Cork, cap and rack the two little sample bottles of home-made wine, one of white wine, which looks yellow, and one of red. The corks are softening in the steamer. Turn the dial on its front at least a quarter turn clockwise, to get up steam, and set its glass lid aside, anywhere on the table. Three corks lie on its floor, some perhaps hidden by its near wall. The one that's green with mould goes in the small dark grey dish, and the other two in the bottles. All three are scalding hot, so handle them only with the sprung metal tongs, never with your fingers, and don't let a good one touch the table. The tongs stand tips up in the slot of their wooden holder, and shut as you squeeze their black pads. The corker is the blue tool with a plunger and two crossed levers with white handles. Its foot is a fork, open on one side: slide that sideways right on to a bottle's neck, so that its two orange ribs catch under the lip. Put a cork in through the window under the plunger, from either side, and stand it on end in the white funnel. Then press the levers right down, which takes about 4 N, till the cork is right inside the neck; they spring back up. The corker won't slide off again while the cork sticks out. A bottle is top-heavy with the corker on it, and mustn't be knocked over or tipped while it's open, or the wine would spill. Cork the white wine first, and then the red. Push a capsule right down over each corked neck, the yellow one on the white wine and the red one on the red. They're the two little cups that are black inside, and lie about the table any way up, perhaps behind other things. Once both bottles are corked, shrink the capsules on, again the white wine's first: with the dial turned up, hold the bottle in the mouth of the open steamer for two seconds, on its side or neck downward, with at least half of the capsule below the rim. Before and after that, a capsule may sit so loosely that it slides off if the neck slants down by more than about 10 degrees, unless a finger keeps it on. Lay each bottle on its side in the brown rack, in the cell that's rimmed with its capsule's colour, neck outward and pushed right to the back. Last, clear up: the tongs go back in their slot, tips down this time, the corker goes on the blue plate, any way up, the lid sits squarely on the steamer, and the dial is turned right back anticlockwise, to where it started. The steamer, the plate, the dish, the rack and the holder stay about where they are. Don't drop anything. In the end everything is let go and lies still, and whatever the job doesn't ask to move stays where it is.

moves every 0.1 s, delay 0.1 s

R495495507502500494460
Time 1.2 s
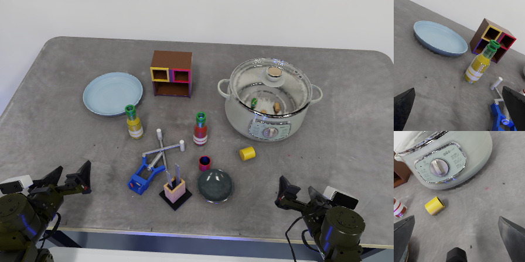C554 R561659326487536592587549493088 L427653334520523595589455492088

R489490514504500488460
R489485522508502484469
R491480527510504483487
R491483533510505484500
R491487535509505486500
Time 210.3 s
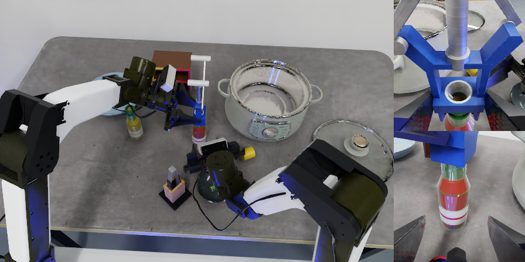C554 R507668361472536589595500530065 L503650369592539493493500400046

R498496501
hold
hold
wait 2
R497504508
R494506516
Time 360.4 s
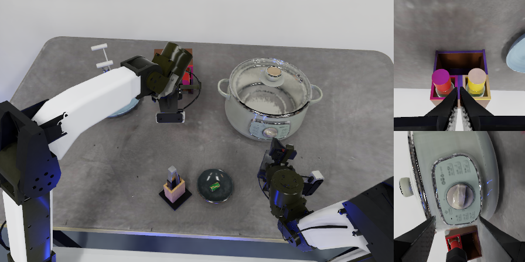C554 R550659352505519598480596482043 L480645388501579562400502500000

R503506494502503504500
R503505495502502504500
R502502497502502502500
R501500498
R502501498
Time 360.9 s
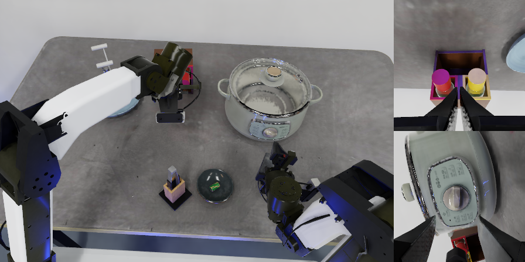C554 R550660351507516598474595486043 L480645388501579562400502500000

R502502498
R502503498
R501502499
hold
hold
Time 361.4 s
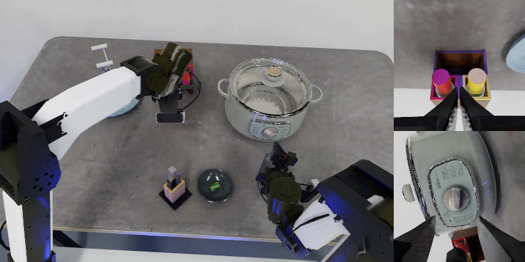C554 R550660350508516598474596487043 L480645388501579562400502500000

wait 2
R500503510
R500504518
R499502520500500500500
R498500517
R499501514
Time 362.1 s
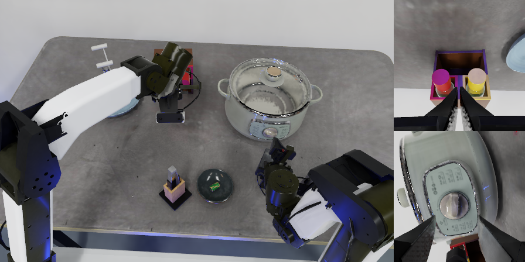C554 R551662356509517598474596486043 L480645388501579562400502500000

R499502512
R499502510
R499502509
R499501508
R499500508
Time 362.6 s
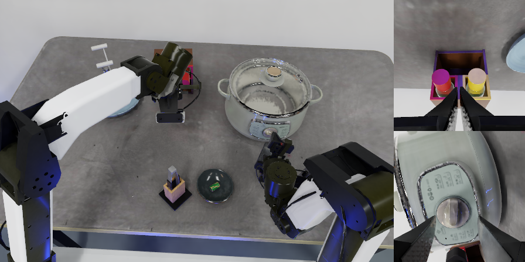C554 R551663360509517598474595486043 L480645388501579562400502500000

R499500508
R499501506
R499501503
R499500501500500500494
R499499501500500500494
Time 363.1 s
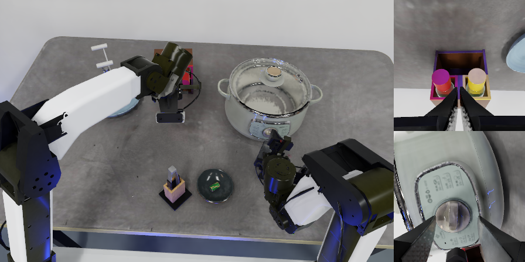C554 R551663363509517598474595486041 L480645388501579562400502500000

R499499501500500500488
R499499502500500500488
R500499501500500500488
R500499500500500500488
R500500500500500500488
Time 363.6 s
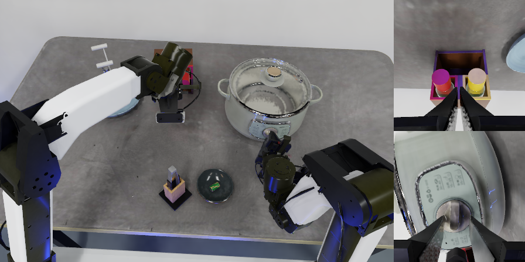C554 R551663363509517598474596486023 L480645388501579562400502500000

R500502500499500500489
R499503500499499500490
R499503500499499500494
R500503500499500500494
R500503500499500500494
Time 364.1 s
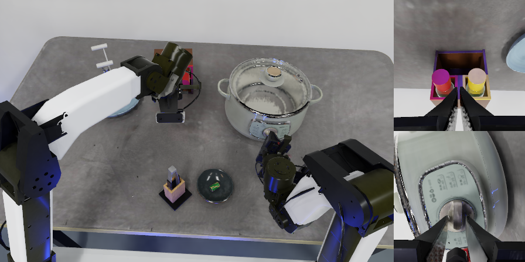C554 R551662363510516598474596487018 L480645388501579562400502500000

R500503500499500500504
R500503500
R500503500
R500503500
R500503500
R501503500
R500503500
R500502500498497482500
R501502500497494464500
R500502500497492453500
R501502500497492450500
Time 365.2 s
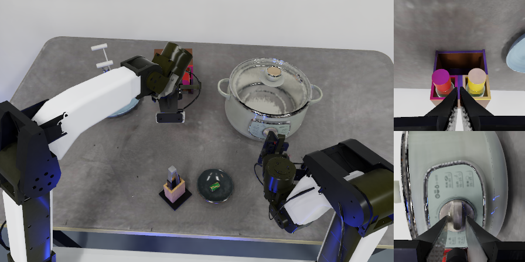C554 R552662363510516598500599484018 L480645388501579562400502500000

R501502500497492449500
R501502500496492449500
R501502500496492449500
R501501500497492449500
R501501500497492449500
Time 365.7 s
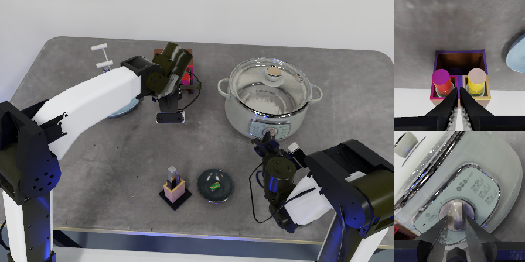C554 R552662363509517598576562482017 L480645388501579562400502500000

R500501500497492449500
R500501500497492450500
R500501500497492450500
R500500500498495468500
R500500500499498486500
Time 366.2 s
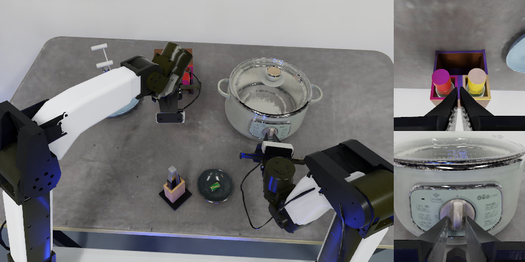C554 R552661363510517598599496491017 L480645388501579562400502500000

R500500500499499496500
hold
hold
hold
R500500501500500498526
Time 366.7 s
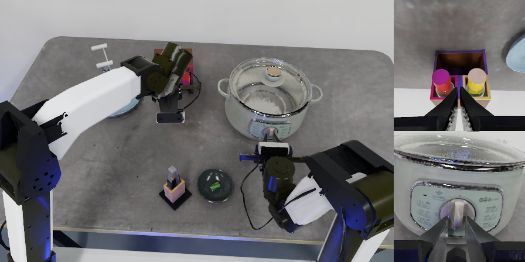C554 R552661363510518598599493491017 L480645388501579562400502500000

R500500500500500499526
R500497501502500501516
R500495501502500502500
R500496501
R500498500
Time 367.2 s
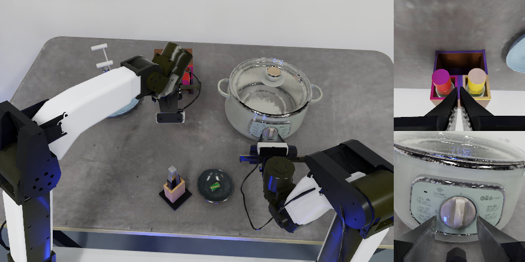C554 R552662363509519598599490492041 L480645388501579562400502500000

hold
hold
hold
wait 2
R499498490
R499495482
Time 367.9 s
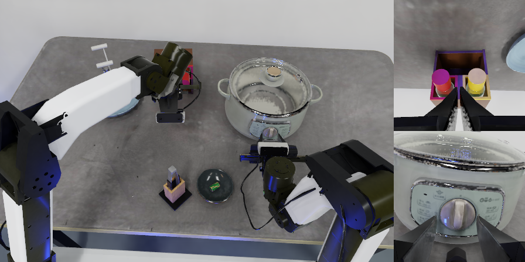C554 R551661362508518598599492493041 L480645388501579562400502500000

R500495481
R501498488
R501492486
R500483481500501500500
R501489486
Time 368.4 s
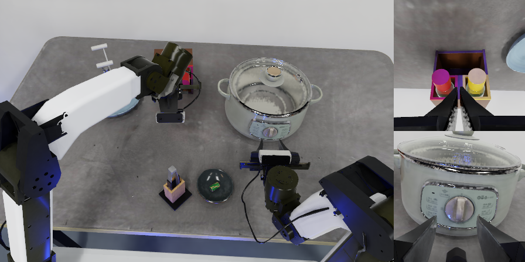C554 R550657355508517598600493493041 L480645388501579562400502500000

R502501494
R502504499
R501502499
hold
hold
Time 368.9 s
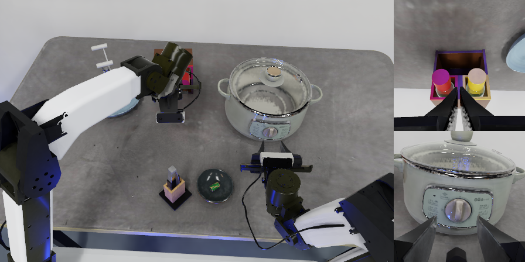C554 R550655353508517598599492493041 L480645388501579562400502500000

hold
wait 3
L495496492500500500540
L491493484500500500540
L489490480501500499540
L490490479501500499531
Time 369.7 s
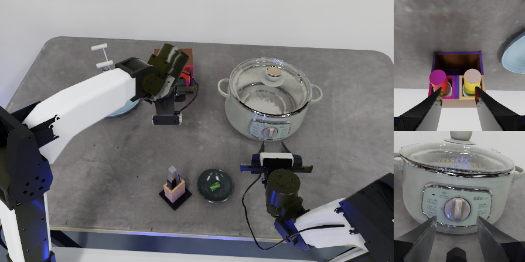C554 R551655353509517598599492492041 L477642384502579562400502500044

L491492482500500500517
L493493484500500500506
L493495486
L495498491
L496498493
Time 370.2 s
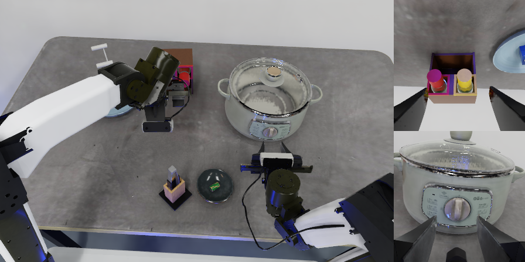C554 R551655353509517598599492492041 L474639378503578562400503500061

L496499492
L496497491
L495497492
L495497492
L495498492
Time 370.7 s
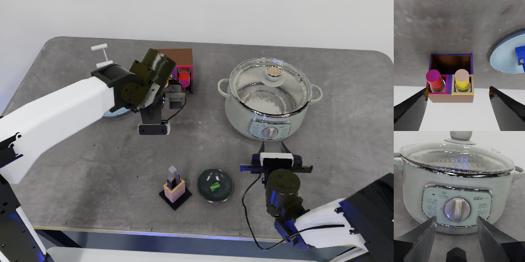C554 R551655353509517598599492492041 L473638375503578562400503500061

L496499495
L497500497
L498500498
L498500498
L498500499
L498500499
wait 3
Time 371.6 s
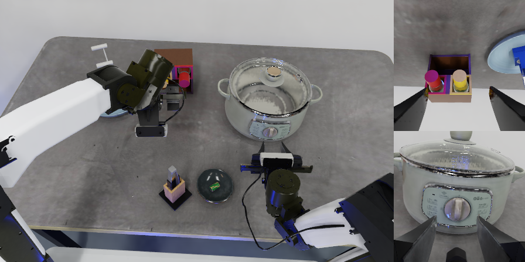C554 R551655353509517598599492492041 L472637373503578562400503500061

hold
hold
hold
hold
hold
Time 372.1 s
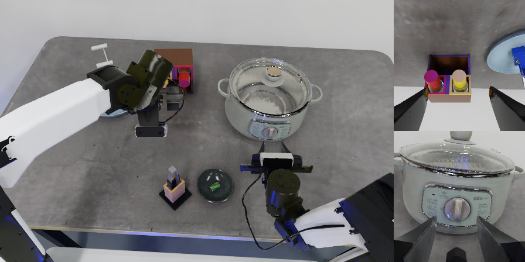C554 R551655353509517598599492492041 L472637373502578562400503500061

hold
hold
hold
hold
hold
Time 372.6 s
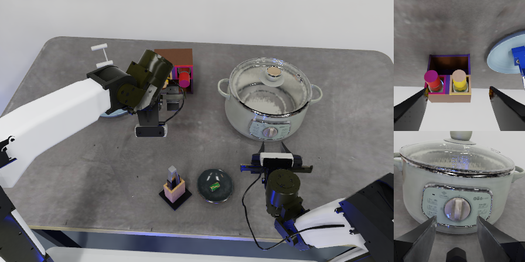C554 R551655353509517598599492492041 L472637373502578562400503500061

hold
hold
hold
hold
hold
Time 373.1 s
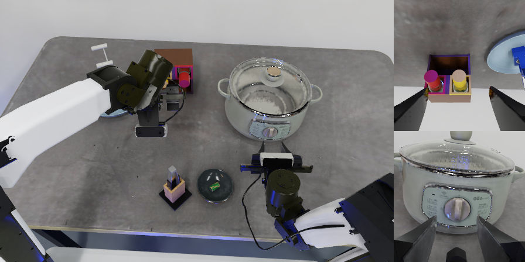C554 R551655353509517598599492492041 L472637373502578562400503500061

done
